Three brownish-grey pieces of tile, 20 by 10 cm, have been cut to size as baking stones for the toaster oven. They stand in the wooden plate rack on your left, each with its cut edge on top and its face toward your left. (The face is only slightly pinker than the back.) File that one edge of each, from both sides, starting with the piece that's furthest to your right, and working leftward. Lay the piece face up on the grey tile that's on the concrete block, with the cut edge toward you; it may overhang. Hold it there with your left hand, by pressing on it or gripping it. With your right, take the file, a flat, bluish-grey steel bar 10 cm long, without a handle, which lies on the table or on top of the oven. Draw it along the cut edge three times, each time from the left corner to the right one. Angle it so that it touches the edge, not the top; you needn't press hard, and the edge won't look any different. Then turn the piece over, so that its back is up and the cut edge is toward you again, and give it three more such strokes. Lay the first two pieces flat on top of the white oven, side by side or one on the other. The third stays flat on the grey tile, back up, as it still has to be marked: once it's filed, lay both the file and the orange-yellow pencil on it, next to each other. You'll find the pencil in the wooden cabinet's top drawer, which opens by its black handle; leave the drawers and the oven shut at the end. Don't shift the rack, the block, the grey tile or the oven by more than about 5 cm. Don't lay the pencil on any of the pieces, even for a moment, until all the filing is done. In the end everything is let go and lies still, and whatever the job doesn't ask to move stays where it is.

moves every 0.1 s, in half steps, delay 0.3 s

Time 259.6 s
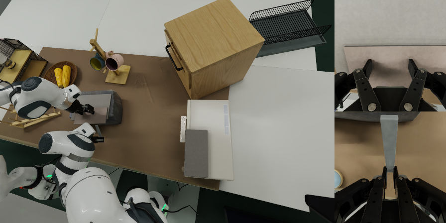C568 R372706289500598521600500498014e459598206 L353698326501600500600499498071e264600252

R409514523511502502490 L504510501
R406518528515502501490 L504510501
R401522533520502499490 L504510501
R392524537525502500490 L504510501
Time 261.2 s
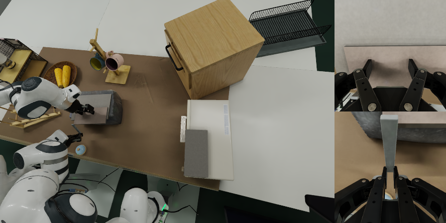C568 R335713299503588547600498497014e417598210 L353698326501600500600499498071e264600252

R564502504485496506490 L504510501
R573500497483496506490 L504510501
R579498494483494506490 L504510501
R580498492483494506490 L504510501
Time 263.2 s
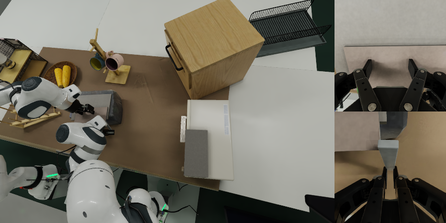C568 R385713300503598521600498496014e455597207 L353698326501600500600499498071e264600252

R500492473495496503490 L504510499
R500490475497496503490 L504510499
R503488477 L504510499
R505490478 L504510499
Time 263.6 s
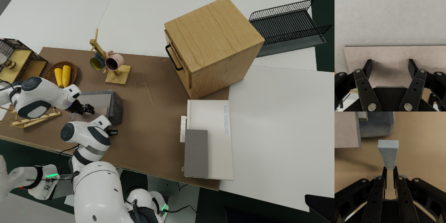C568 R389712298502598519600498497014e459598205 L353698326501600500600499498071e264600252

R505490478 L504510499
R505492485 L504510499
R502494489 L504510499
R503498495 L504510499
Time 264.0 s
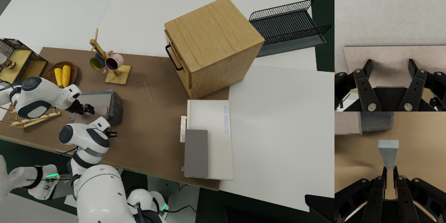C568 R389711296502598519600499497014e461599204 L353698326501600500600499498071e264600252

L504510499
L504510499
L504510499
L504510499
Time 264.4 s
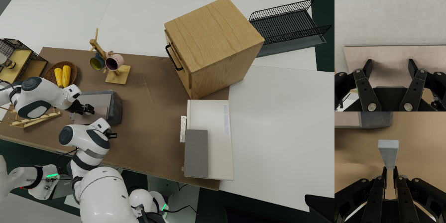C568 R389710294501598518600500498014e463599202 L353698326501600500600499498071e264600252

L504510499
L504510499
L504510499
L504510499
L504510499
L504510499
L504510499
R529496500 L505486497505504503500
R557490499 L505460495507508503500
R583486497498500500490 L506436490511510504500
R588488480483504506490 L504432483523520503500
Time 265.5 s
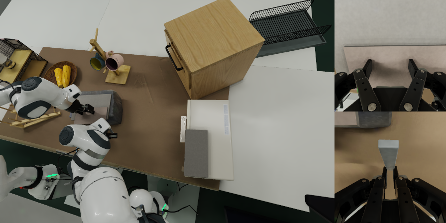C568 R389710294501598518600500498014e464599202 L353698326501600500600499498071e264600252

R582492465470510511490 L496434474532530507500
R557500456460514513490 L492446465539536507500
R536506453455516517490 L489458460543538507500
R515504466460512513490 L484468457545538506500
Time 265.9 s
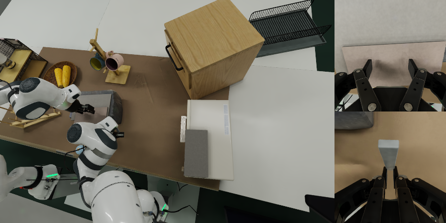C568 R403709293502599513600498495014e470602197 L356694326500600507599500489070e263599250

R503504479467510508490 L480474457545538508500
R495502487472508504490 L480474457545536508500
R493502489476508503490 L480472457545534510500
R494504493476508502490 L482470459546532512500
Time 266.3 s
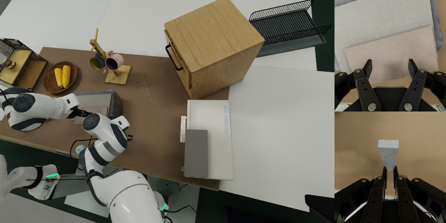C568 R409710286496600496599504489014e476604196 L358691322499597524596508471070e259598246

R497504495476508502490 L482468459546532512500
R499506496475506500490 L485468462546530514500
R500506498477506499490 L486468464547530516500
R500506498477508499490 L484470467547528518500
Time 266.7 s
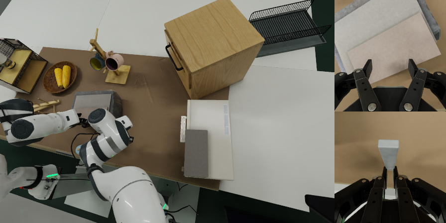C568 R410711282492598484599505484014e476605198 L358690316499589545586524454070e253597242

R500506498477508499490 L483472469548526520500
R500508498475508500490 L482472473548524522500
R501512498475508500490 L480470476549522524500
R502514500477508497490 L481470480549520524500
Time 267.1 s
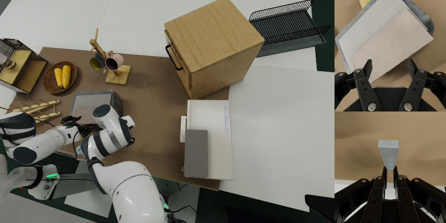C568 R410712280491597476598505481014e475604201 L359690311500580560574540447070e252597239

R502514500477508497490 L481470482551520523500
R500516502479506497490 L484474485551518525500
R501518504483506496490 L489478486551518525500
R500522508487504495490 L493484489551518525500
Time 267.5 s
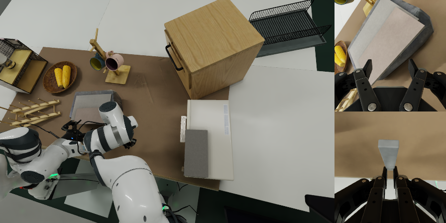C568 R411714277488593466597504478014e473603204 L359690307500567575559560446070e252597237

R500524510491504496490e438480535 L496488491551518525500
R499526513491504496490 L497490495551516527500
R500530516495504495490 L499492494551514527500
R499530521497504495490 L501492496553514527500
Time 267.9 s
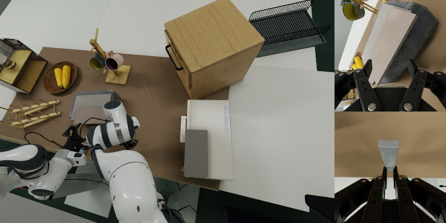C568 R411717275487590459597503476014e469602208 L357692304500550587541579454070e256598236

R497528523 L505494495553512527500
R496526526 L507494494553510527500
R496524526 L511496493551510527500
R495522524 L514492509547508524500
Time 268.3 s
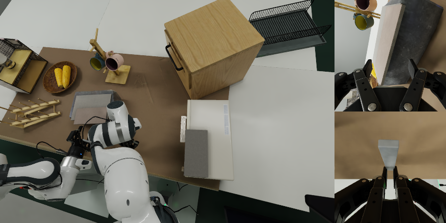C568 R412721274488589455597501476014e465601210 L356696303500531595521593469070e264599238

R495520524 L518486525543508519500
R495518524 L522476540533506509500
R495518522 L523466546522504499500
R495516522 L523458546515502492500
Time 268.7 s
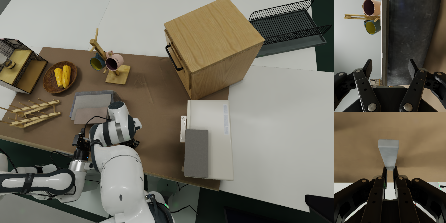C568 R412723274488589455597501476014e462600212 L355701303500512599502599488070e276602240

R495512522 L520452534514502489500
R494512520 L521452528512504489500
R494512520 L522456524510506491500
R494512520 L520458524510506491500
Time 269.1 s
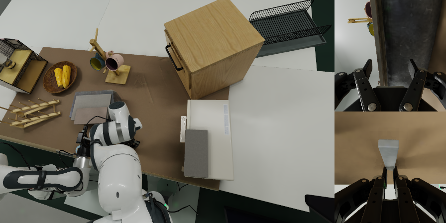C568 R412725275488589455597500476014e460600213 L355703309500505600496600495070e282605243

R496512519 L520460526508506492500
R496512519 L520462526508504490500
R496512519 L520464526508506490500
R494510520 L521466522506506490500
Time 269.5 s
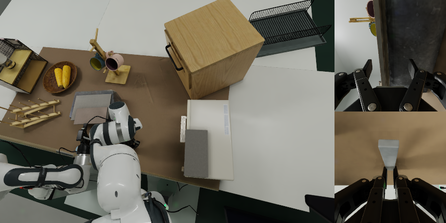C568 R412725275489589455597500476014e460599213 L355702312500504600496600496070e282605243

R494510520 L522468515506506490500
R495508515 L523468509506506490500
R499504513 L524466507506506490500
R500502510 L524466507506506490500
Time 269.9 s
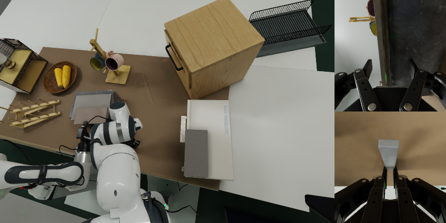C568 R412726275488589455597501475014e459599213 L354701314499503600496600497070e282605244

R502502508 L524466507506506490500
R503502505 L518470506506504492500
R502500501 L507478504504502493500
R504500501 L500484502
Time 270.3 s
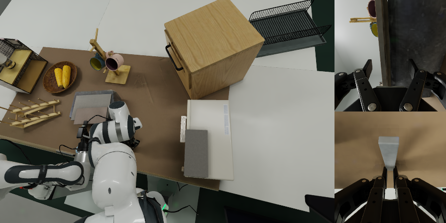C568 R411727277488589456597500474014e456599214 L356701315500502600497600498070e282605244

L496488499
L493490497
L493492497
L493496497
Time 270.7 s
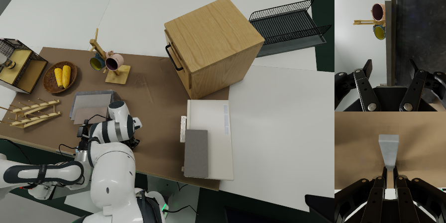C568 R411727277489589456597500474014e456599215 L358698316501501600500600499070e282605244

L493498497
L493500497
L493500497
L495500497
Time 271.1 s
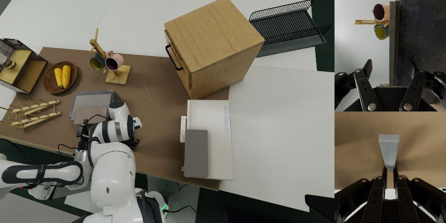C568 R411727277488589456597500474014e456599215 L358697316501501600501600499070e282604244

hold
hold
hold
hold
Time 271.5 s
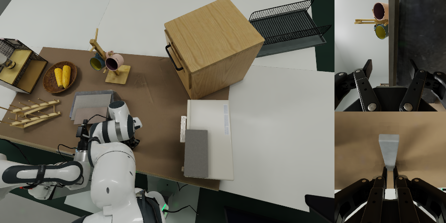C568 R411727277488589456597500474014e456599215 L357698316501500600500600500070e281604244

hold
R501500498500500500521 L501500498500502500460
R501500498500500500521 L501500498500500500460
R500500498500500500521 L500500500500500500460
R495498497500500502512 L500498500500500500460
R491490496 L500498500500500500461
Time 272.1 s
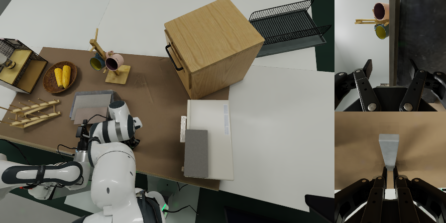C568 R411727277489589456597500474018e456599215 L357697316502500600500600500063e281604244

R490480494502500501500 L500498500500500500470
R490472494 L500500500500500500482
R490466492504502501500 L500500500500500500491
R489468490506504499500 L500470500500500500491
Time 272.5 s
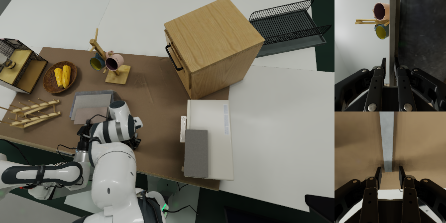C568 R412727278489590457597499475034e456599214 L357697315502500600500600500014e281604244

R489472486510504498500 L500442500500500500491
R490478484510504498500 L500412500500500510491
R488484484512504497500 L500394500499500523491
R487490489512506499500 L498388499497500531491
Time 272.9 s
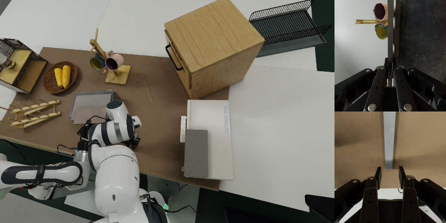C568 R413724279491592461597500476034e460599211 L357696315502500600501600500009e280604244

R488494491510506500500 L496414499496500528491
R488496491510506500500 L494420499495500530491
R488496491512506499500 L492420502493498532491
R488498493514504499500 L494414501492498537491
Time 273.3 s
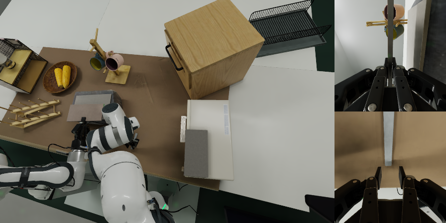C568 R413722278493594467597499476034e465600207 L358680315502497600491600503009e271600241

R488498491510504500500 L495432503492498528491
R489498490514504499500 L497456505494498561491
R490498492516506496500 L499482504494498596491
R490498492519506495500 L501500506494498625491
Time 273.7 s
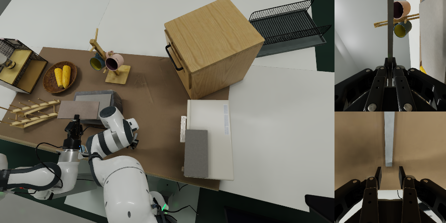C568 R412722279494596472597499476034e467601204 L358670315502497600479598504009e263599238

R489498490522506497500 L503508505495498637491
R489500490524506497500 L503506503496498643491
R489502490524506497500 L505504503497498645491
R489504488522506497500 L505502503497498645491
